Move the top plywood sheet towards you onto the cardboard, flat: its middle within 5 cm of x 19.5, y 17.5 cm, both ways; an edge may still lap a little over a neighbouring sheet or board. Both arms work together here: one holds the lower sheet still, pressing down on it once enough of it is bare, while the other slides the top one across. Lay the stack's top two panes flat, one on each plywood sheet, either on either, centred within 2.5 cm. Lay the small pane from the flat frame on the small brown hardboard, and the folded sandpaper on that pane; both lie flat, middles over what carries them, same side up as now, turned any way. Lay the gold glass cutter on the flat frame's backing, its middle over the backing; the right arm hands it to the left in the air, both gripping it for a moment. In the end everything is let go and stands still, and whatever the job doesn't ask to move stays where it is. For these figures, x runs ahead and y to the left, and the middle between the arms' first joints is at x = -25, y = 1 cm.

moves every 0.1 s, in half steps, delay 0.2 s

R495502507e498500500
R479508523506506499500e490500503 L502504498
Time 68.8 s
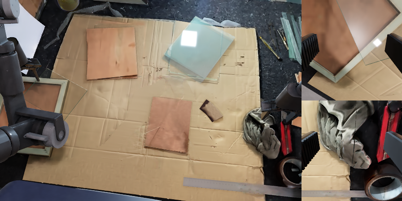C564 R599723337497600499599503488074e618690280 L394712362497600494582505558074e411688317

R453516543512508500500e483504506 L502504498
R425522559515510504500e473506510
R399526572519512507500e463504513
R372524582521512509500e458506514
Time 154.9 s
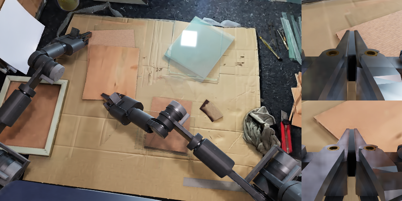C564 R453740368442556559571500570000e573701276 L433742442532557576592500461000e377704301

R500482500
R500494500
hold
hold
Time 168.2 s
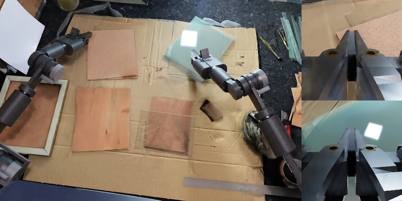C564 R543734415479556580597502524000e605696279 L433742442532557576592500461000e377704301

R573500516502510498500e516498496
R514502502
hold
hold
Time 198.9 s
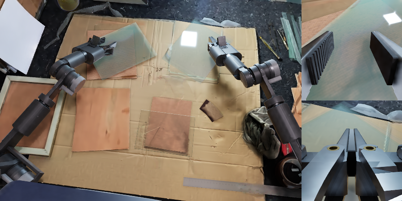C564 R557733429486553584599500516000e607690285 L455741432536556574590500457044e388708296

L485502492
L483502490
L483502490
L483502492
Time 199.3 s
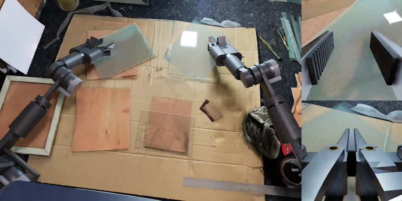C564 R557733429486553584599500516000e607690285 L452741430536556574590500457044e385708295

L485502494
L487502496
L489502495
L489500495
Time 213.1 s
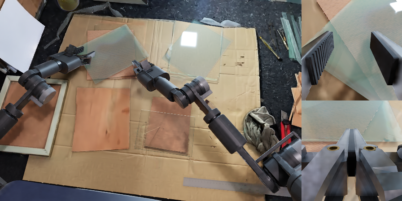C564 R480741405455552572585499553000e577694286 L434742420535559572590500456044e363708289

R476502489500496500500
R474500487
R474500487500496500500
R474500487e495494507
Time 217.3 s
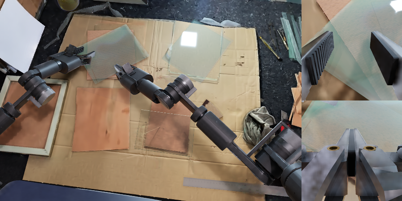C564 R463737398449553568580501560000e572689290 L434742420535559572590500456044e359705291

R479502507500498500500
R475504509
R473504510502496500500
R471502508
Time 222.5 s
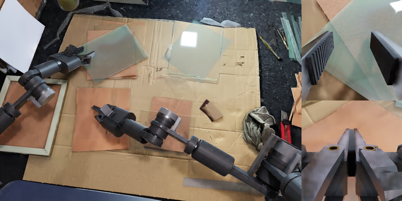C564 R445741355438557553565500576000e575697282 L434742420535559572590500456044e359705291

R498502484498498498500
R498502486
R499502490
R498504488498498500500
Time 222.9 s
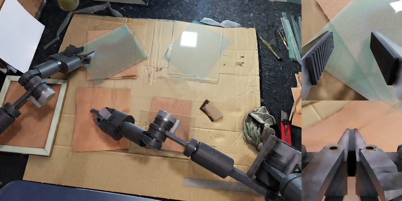C564 R445741352438558552564500577000e575697281 L434742420535559572590500456044e359705291

R498504488
R499502492
R499502492500498498500
R499502492
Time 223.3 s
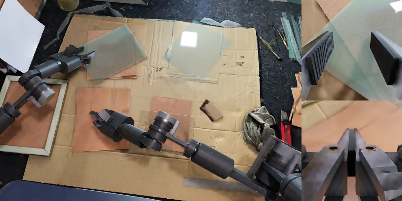C564 R444741350437559551563500577000e575697281 L434742420535559572590500456044e359705291

R499502492
R499502492
R499504494
R499504494
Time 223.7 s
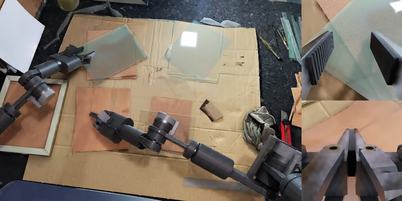C564 R444741349437559551563499578000e575698281 L434742420535559572590500456044e359705291

R499502494
R499502492498498498500
R499502492
R499502496
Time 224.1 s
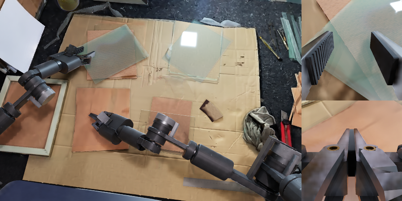C564 R444741348437559550562500578000e575698281 L434742420535559572590500456044e359705291

R499502494
R499502494
R499502494
R499502494
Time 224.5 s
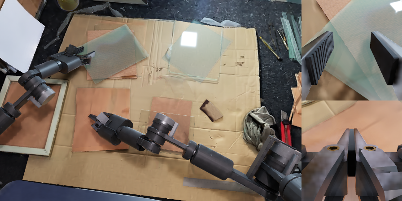C564 R443741347437560550562500578000e575698281 L434742420535559572590500456044e359705291

R499502496
hold
hold
hold
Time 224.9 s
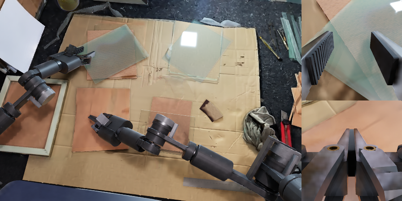C564 R443741346437560550562500578000e575698281 L434742420535559572590500456044e359705291

R499504496
R501504494
R504504487498498498500
R505504481
R507502481497500496500
R507502479
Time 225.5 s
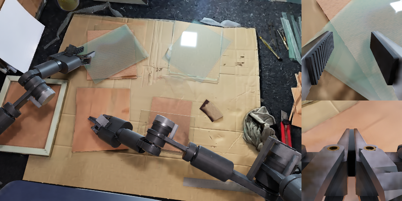C564 R443741344437560549561500579000e575698280 L434742420535559572590500456045e359705291

R504488487 L500488500
R503478495 L500476500
R500482500 L500480502
R498480502500500500520 L502478502
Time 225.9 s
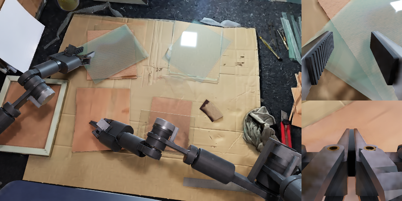C564 R445741341438563548561500579000e576699280 L434742420535560572590500457045e359705291

R500472502500500498520 L502472502
R498478502500500500518 L502478502e490490514
R496478503500500502525 L502478502e490488514
R500474502500500500522 L500472502
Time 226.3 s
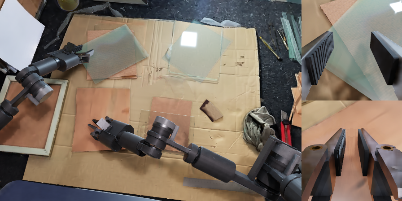C564 R446739340439564547561500579017e576698281 L433738419535560572590499457045e358704293

R500480502502500500515 L500478502
R498480502502500500524 L502478502
R498474500500500500522 L502472502
R498480502500500502515 L502478502
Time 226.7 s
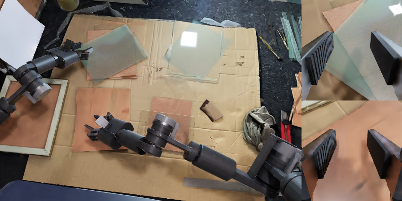C564 R445735340439564547562500579042e575697282 L433734419535560572590500457045e356703295

R498492502 L500490502
Re503492508 L500496502
Re503492508 L502496502
R501496504 L502496502
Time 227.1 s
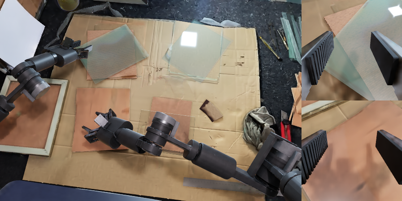C564 R445732340439564547561501579059e575696283 L433731419535560572590500457045e356702296

hold
hold
R507500509502502498500e500498502
R527500533503504492500e498498502
R555498559502508486500e496498503
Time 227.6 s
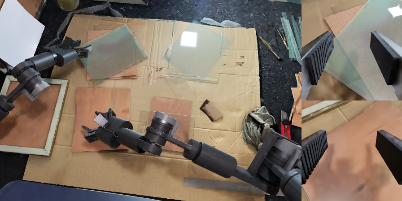C564 R445731340439564547562500579059e575695284 L433731420535560572590500457045e356702296

R584496583501514480500e496498503
R612496598500518474500e494498503
R639498600496520470500e493496505
R660500591489522467500e495496507
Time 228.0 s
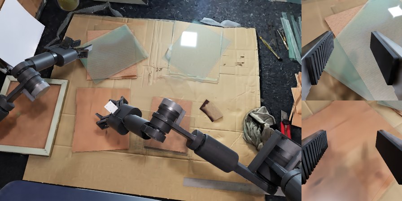C564 R459731354452570553566490574059e574695285 L433731420535560572590500457045e356702296

R676500575483522468500e493494507
R683502552478518471500e497496506
R685506523472518474500e499496508
R677506494467516478500e499494510
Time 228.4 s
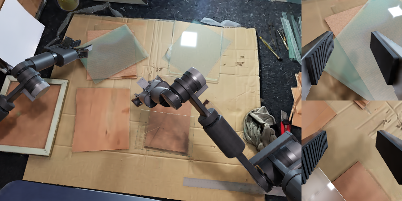C564 R495732371480584550571477566059e573694286 L433730420535560572590500457045e356702296

R660504472463512483500e499494510
R639502455462512489500e497492510
R614498446463508497500e499494510
R589496443466506501500e501494508
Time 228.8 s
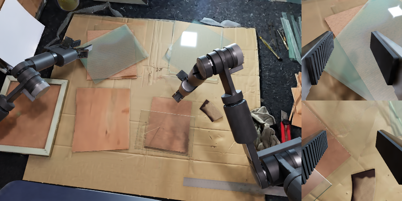C564 R529733370498595531573480565059e573693288 L433730420535560572590500457045e356702296

R568494448472506502500e501494508
R545492461480504505500e503496506
R523494479490502503500e503498504
R507498493e500500502
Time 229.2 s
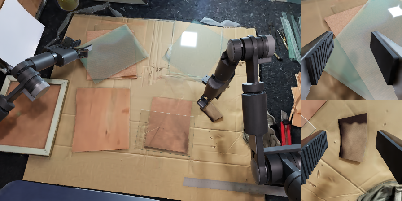C564 R551733357501600504576497565059e573692289 L433730420535560572590500457045e356702296

hold
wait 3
R500510502
R502524500
R501528496
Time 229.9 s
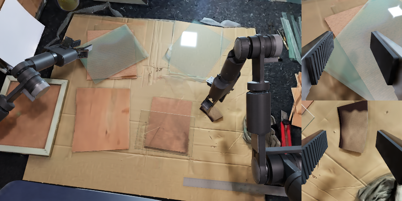C564 R553733355500600501577500564059e573692289 L433730420535560572590500457045e356702296

R501530496
R502518498
R502518498
R502524500
